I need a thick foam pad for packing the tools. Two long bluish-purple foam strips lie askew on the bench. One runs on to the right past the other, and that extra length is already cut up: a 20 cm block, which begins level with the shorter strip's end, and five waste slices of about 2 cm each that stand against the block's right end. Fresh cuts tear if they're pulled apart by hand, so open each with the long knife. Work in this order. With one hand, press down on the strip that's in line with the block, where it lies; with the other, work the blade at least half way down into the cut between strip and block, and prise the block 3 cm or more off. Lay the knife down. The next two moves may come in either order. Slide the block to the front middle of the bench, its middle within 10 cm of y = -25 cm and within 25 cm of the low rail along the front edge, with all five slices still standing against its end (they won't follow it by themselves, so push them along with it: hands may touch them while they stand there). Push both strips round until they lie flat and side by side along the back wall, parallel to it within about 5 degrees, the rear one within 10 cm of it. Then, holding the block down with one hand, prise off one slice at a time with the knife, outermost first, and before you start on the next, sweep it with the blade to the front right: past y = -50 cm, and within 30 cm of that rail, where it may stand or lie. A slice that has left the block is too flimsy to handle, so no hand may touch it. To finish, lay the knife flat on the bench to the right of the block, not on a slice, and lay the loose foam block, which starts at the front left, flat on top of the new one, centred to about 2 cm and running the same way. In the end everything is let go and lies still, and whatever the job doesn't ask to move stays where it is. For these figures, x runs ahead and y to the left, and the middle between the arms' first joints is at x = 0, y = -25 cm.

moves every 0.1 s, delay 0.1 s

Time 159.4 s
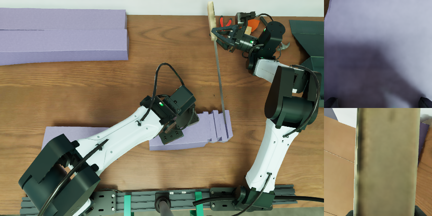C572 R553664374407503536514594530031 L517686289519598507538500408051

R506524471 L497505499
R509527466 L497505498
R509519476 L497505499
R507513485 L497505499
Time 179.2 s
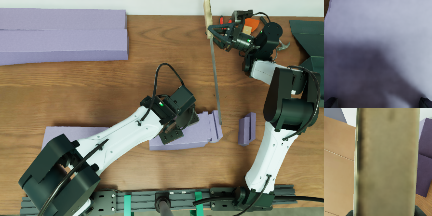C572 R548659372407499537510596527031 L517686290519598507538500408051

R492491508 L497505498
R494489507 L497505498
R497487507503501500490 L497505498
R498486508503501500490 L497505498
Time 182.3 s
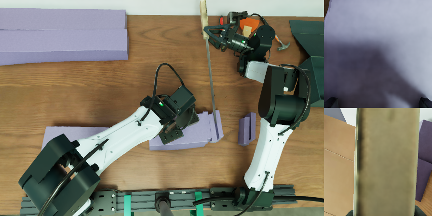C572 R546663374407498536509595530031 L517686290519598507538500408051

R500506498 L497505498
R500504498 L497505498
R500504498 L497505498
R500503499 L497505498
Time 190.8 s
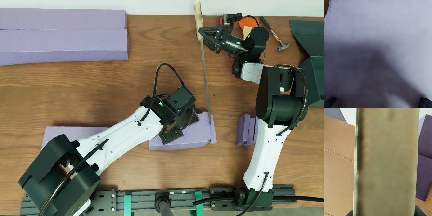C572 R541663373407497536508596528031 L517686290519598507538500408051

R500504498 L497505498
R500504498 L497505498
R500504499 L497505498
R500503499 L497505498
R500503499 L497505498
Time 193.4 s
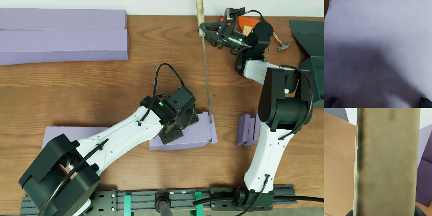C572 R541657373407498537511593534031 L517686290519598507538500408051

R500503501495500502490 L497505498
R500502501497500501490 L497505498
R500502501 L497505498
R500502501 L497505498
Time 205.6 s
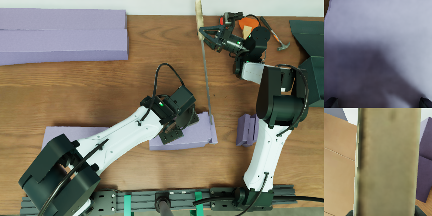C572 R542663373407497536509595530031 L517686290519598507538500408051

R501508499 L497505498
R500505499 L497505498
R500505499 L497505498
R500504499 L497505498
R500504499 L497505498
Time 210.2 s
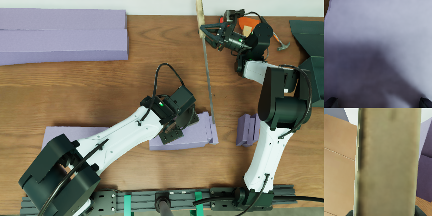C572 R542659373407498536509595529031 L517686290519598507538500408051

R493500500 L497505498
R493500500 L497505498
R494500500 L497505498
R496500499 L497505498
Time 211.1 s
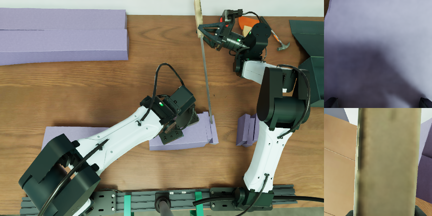C572 R540659373407497536509595529031 L517686290519598507538500408051

R503500500 L497505498
R504500500 L497505498
R503500500 L497505498
R503500500 L498504498
R503500500 L497505498
R503500500 L497505498
R502500500 L497505498
L497504498
L497505498
L497505498
R501506500 L497505498
R501511500 L498505498
R501514500 L497505498
R501516500 L497505498
R501520501497500500490 L497505498
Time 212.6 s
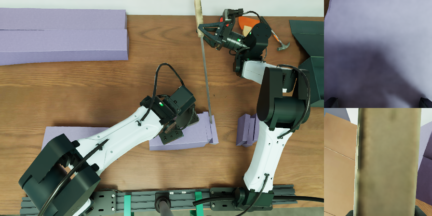C572 R540658373407497536509594532031 L517686290519598507538500408051

R501524501496500500490 L497504498
R501527501496500500490 L498504498
R501530501496500500490 L497505498
R501532501496500500490 L497505498
R501530500496500500490 L497504498
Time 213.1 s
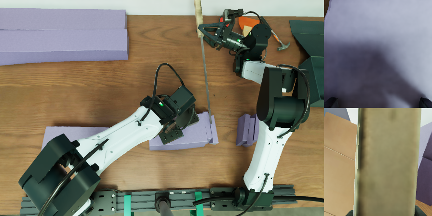C572 R540659373407496536509594533031 L517686290519598507538500408051

R501527500496500500490 L497505498
R501525500496500500490 L497505498
R501525500495500500490 L497505498
R501525500495500500490 L498505498
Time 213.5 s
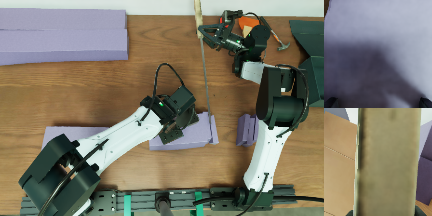C572 R540660373407496536509594533031 L517686290519598507538500408051

R501525500495500500490 L497505498
R501522500496500500490 L497505498
R501514500497500500490 L497505498
R501505499 L497505498
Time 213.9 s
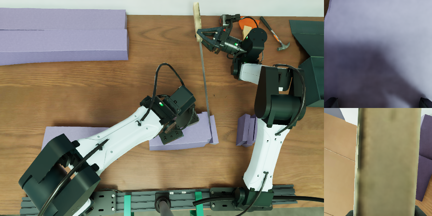C572 R540665373407498536509595530031 L517686290519598507538500408051

L497505498
L497505498
L497505498
R503509489 L498504498
R505517480 L497505498
R506522473 L497505498
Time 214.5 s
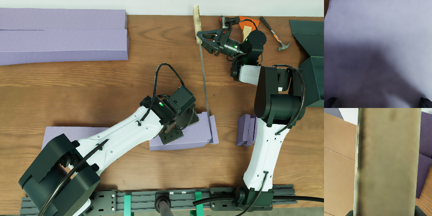C572 R541668371407498536509595530031 L517686290519598507538500408051

R505520472 L498504498
R503515482 L497505498
R502511492 L498504498
R509505499500502500490 L497505498
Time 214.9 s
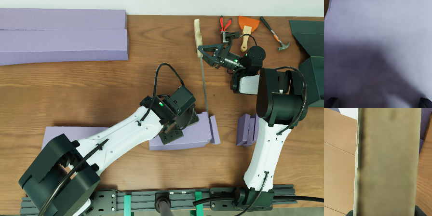C572 R542674363407498536510595530031 L517686290519598507538500408051

R518506499499503500490 L497505498
R531505499499505499490 L497505498
R539503499500507499490 L497505498
R532501498500505499490 L497505498
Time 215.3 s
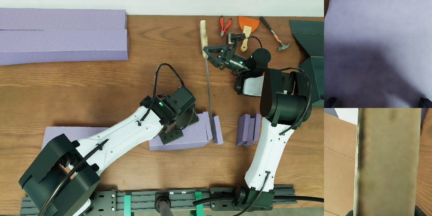C572 R550676363408499540511595529031 L517686290519598507538500408051

R529498498500505499490 L498504498
R528496497501504498490 L497504498
R532495497501504498490 L497504498
R536490497503505497490 L498505498
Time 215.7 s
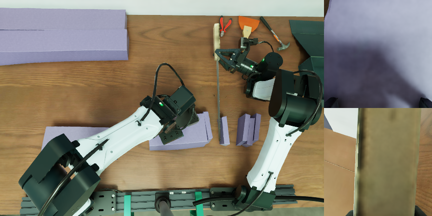C572 R561679363412500547514596525031 L517686290519598507538500408051

R537487497504505497490 L497504498
R535485496505505496490 L497505498
R534482496506504496490 L498504498
R534480496506504495490 L497505498
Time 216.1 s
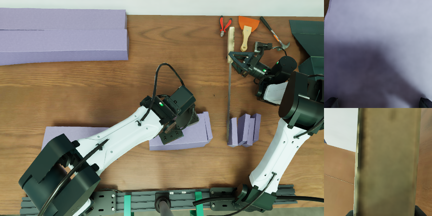C572 R575681362416503554516596521031 L517686290519598507538500408051

R536479496506504495490 L497505498
R539477497508505494490 L497505498
R530475498509503494490 L497505498
R525475499508502494490 L497505498
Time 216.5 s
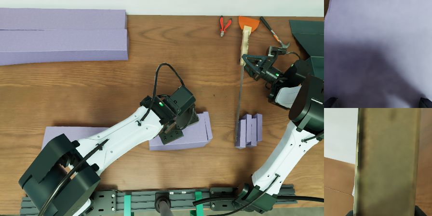C572 R588683360421505561519597517031 L517686290519598507538500408051

R521473501508501494490 L497505498
R501457506509497495490 L498504498
R482442511510494496490 L497505498
R465433515509492497490 L497504498
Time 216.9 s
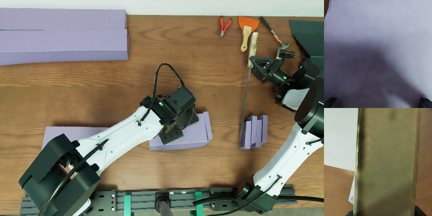C572 R594682359423506563521596517031 L517686290519598507538500408051

R452433519507490499490 L497505498
R451442520505491500490 L497505498
R456451519503494501490 L497505498
R467459517502497501490 L497505498
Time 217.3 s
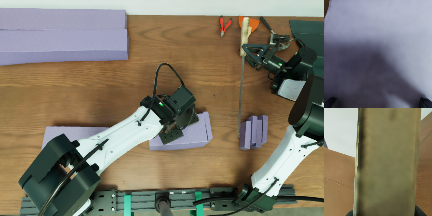C572 R580669363417504555520595524031 L517686290519598507538500408051

R467459517503498501490 L497504498
R464457518504498501490 L497505498
R464457517505498500490 L498505498
R461457516505497500490 L498505498
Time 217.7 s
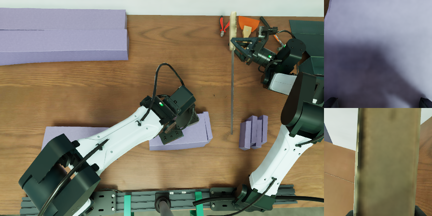C572 R569666367414504551517596523031 L517686290519598507538500408051

R460458516505497501490 L497504498
R463460515505497501490 L497505498
R460464513505497501490 L497504498
R460470512505496502490 L497505498
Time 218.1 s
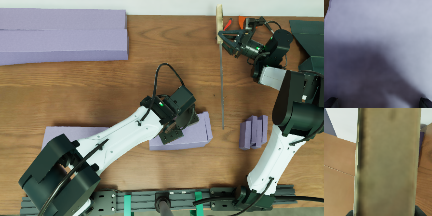C572 R557661370411503546516596525031 L517686290519598507538500408051

R462474511504497502490 L498505498
R473478509503498502490 L497505498
R478488508501498502490 L497504498
R481492507 L497504498
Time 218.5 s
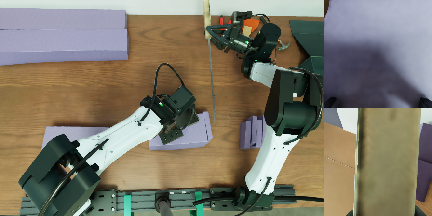C572 R546657371409501541513595528031 L517686290519598507538500408051

R481495507501498502490 L497505498
R480497506501498502490 L498505498
R482497506500498502490 L497505498
R485496506 L497505498
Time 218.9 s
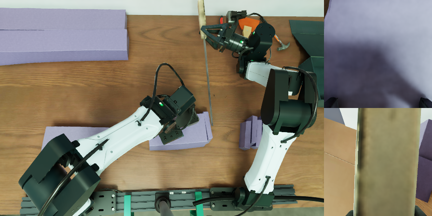C572 R542658371408500539512595529031 L517686290519598507538500408051

R486494506501499502490 L497505498
R485494506502498502490 L498504498
R485495506 L498504498
R487495506 L498505498
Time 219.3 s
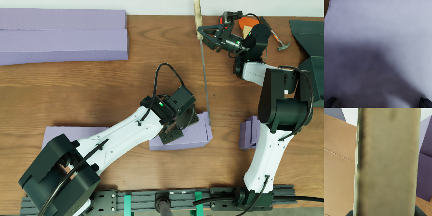C572 R539659371407499537511595529031 L517686290519598507538500408051

R490493505 L497505498
R492491506 L497505498
R493490506 L497504498
R493490506 L498504498
R493491506 L498504498
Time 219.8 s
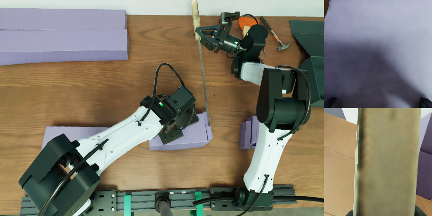C572 R538660371407499536510595529031 L517686290519598507538500408051

R494493505 L497504498
R497497503 L498504498
R499499502 L498504498
L498504498
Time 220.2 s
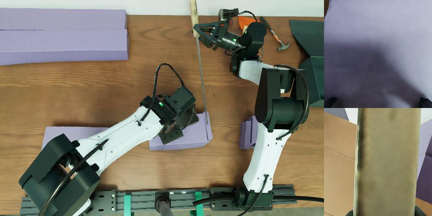C572 R536658372407498536509595530031 L517686290519598507538500408051

L498505498
L498504498
L497505498
L497504498
R501501498 L497505498
R503502496 L498504498
R504503493 L497504498
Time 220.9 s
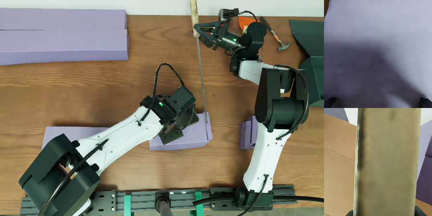C572 R536658373407498537509595530031 L517686290519598507538500408051

R505505491 L497504498
R504506492 L498504498
R503506492497499500490 L497504498
R502504493 L497505498
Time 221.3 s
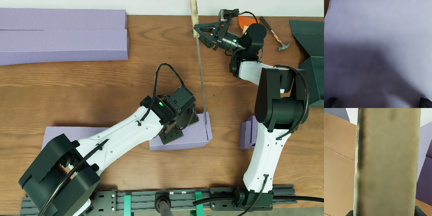C572 R536658372407497537509594532031 L517686290519598507538500408051

R502504493 L498504498
R502504493 L497505498
R502504493 L498504498
R502502494 L497505498
R503499496 L497504498
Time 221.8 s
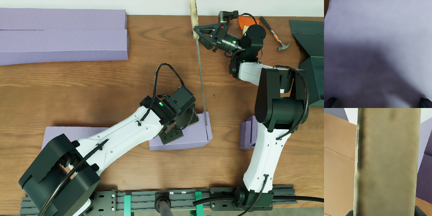C572 R536659371407498537509595530031 L517686290519598507538500408051

R503496497 L497505498
R503495498 L498505498
R502494499 L497505498
R501493500 L497505498
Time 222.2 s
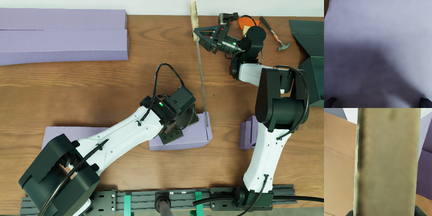C572 R537660371407498536509595528031 L517686290519598507538500408051

R500493500 L498504498
R500493500 L498504498
R500493500 L498505498
R500494500 L497504498
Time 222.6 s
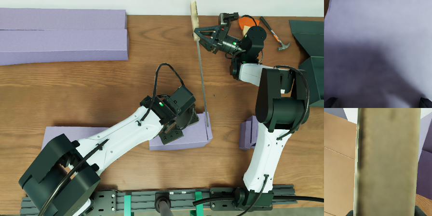C572 R537660371407498536509595529031 L517686290519598507538500408051

R500497500 L497504498
L498504498
L498505498
L498504498
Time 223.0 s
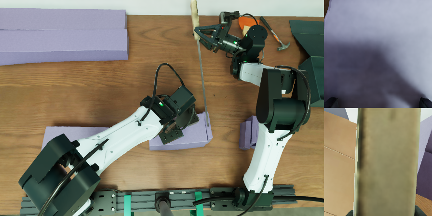C572 R537659371407498536509595530031 L517686290519598507538500408051

R500507500 L497504498
R500511500 L497505498
R500516500 L498504498
R500518501 L498504498
R500522501496500500490 L497505498
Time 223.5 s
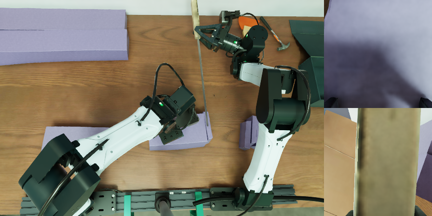C572 R537657370407497536509594533031 L517686290519598507538500408051

R500526501495500500490 L498504498
R500528501495500500490 L497504498
R500532501495500500490 L497504498
R500534501495500500490 L498505498
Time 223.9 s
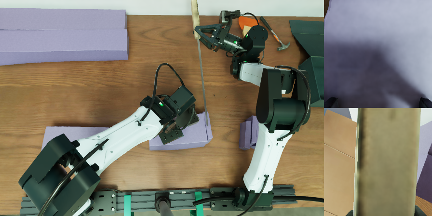C572 R537657370407496536509594534031 L517686290519598507538500408051

R500535501494501500490 L498504498
R500533501494501500490 L497504498
R500530501494501500490 L497504498
R500529501494500500490 L498505498
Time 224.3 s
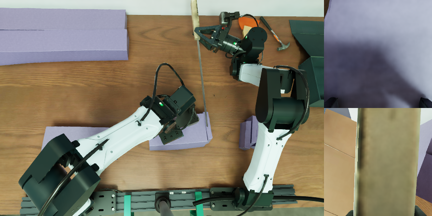C572 R537658370407496536509594534031 L517686290519598507538500408051

R500529501494500500490 L497505498
R500529501494500500490 L498504498
R500525501495500500490 L497505498
R500516501 L498504498
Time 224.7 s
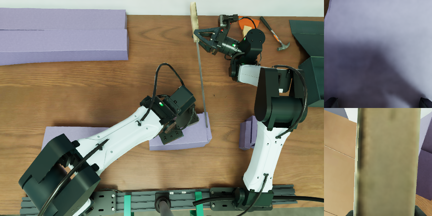C572 R537663370407497536508595529031 L517686290519598507538500408051

R500508501 L498505498
R500503501503501499490 L498504498
R500502500504501499490 L497505498
R500493500504500499490 L497504498
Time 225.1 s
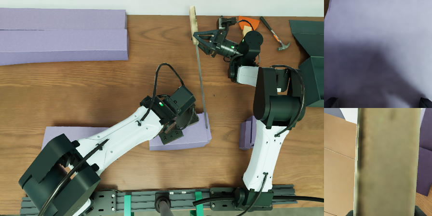C572 R537665370407498536508596526031 L517686290519598507538500408051

R499485500503500498490 L497505498
R500477500504500498490 L498504498
R500466500505500499490 L497504498
R500462500506500500490 L497504498
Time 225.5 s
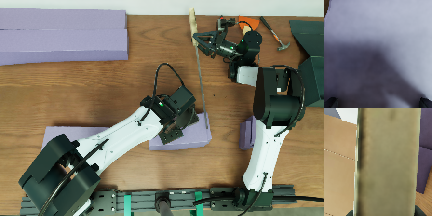C572 R537668370407500536509597524031 L517686290519598507538500408051

R499462500507500500490 L498504498
R500464500506500500490 L498505498
R500467500505500501490 L497504498
R500466500505500501490 L497505498
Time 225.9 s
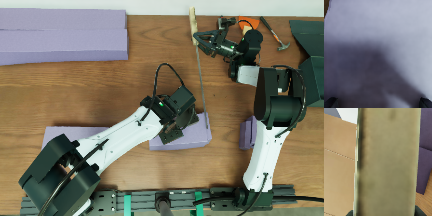C572 R537666370407500536510596525031 L517686290519598507538500408051

R500466500505500501490 L498504498
R500469500504500501490 L497504498
R500478500 L498504498
R500489501 L498504498
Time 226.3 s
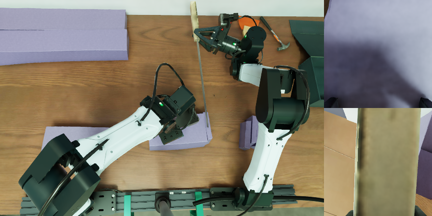C572 R537660370407498536510595530031 L517686290519598507538500408051

R500498501 L497505498
L498504498
L498504498
L497505498
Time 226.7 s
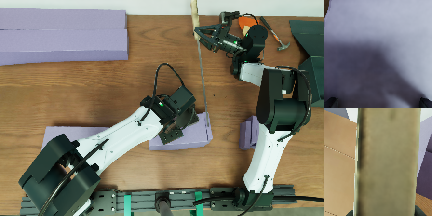C572 R537658370407498536509595530031 L517686290519598507538500408051

L497504498
L497505498
L498504498
L497504498
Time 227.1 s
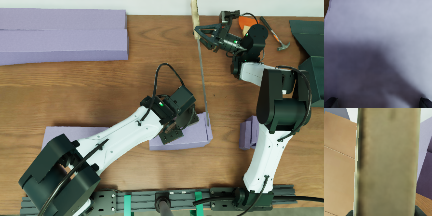C572 R537658370407498536509595530031 L517686290519598507538500408051

L498505498
R498502500 L498504498
R496502500 L497504498
R494502500 L498504498
R493502499 L498504498
R494502500 L497505498
R495502500 L498504498
R495501500 L498504498
R495502500 L498504498
R495502500 L498504498
R495502500 L497504498
R495502500 L498504498
R496502500 L498504498
R498502500 L498504498
L498504498
L498504498
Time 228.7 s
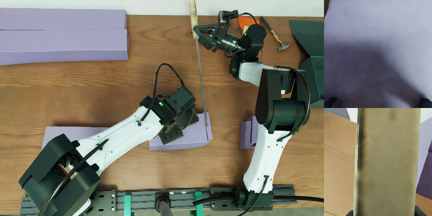C572 R536657371407497536509595530031 L517686290519598507538500408051

L498504498
L497504498
L497504498
R502501499 L498504498
R503501499 L498504498
R504501500 L498505498
R505501500 L498504498
R504501500 L497504498
R503501499 L497504498
R503501499 L498504498
R503501499 L498505498
R502501499 L497505498
R502501499 L497504498
R503501500 L497504498
R503501500 L498504498
R502501500 L498504498
L498505498
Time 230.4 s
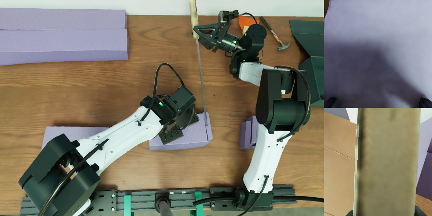C572 R536658371407498536509595529031 L517686290519598507538500408051

L497504498
L497505498
R500507500 L498504498
R500511500 L497504498
R500515500 L498504498
R500517500 L498504498
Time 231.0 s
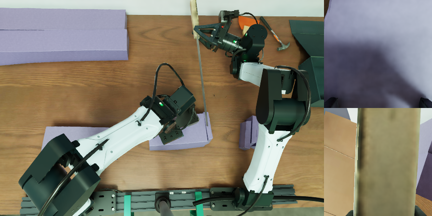C572 R536657371407497536509595531031 L517686290519598507538500408051

R500521501 L498504498
R500522500497500500490 L498504498
R500523500 L498504498
R500523500 L497504498
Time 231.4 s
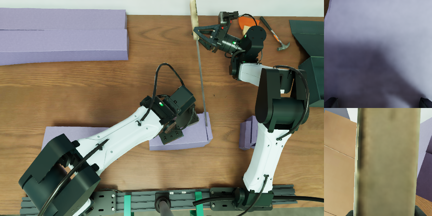C572 R536659371407497536509594532031 L517686290519598507538500408051

R500523500 L497505498
R500520500497501500490 L498504498
R500517500 L498505498
R500515500 L498504498
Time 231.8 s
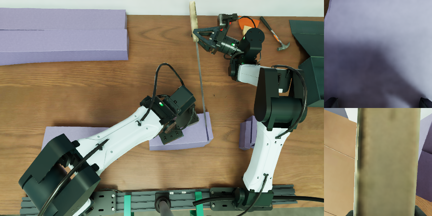C572 R536661371407497536509594532031 L517686290519598507538500408051

R500515500 L497504498
R500515500 L498504498
R500515499 L498504498
R500514499497500500490 L498504498
R500510499 L498504498
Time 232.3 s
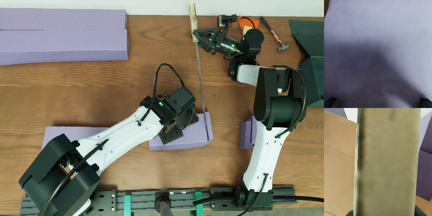C572 R536663371407497536509595531031 L517686290519598507538500408051

R500506499 L497504498
R500502499 L498504498
L498504498
L497504498
